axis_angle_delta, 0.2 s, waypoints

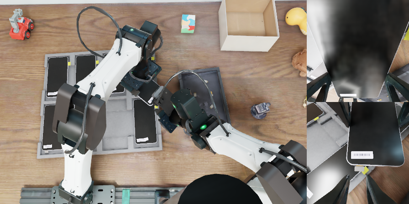R 277 7 75, 46 57 -68, 76 -64 -2, 25. L 353 61 93, -8 -6 -99, 76 -65 -3, 76. Camera 18 15 885, 33 1 -94, 0 -100 -2

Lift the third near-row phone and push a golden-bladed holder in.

right position: 0.0 0.0 0.0; gripper: 2.2
left position: 0.0 0.0 0.0; gripper: 6.0
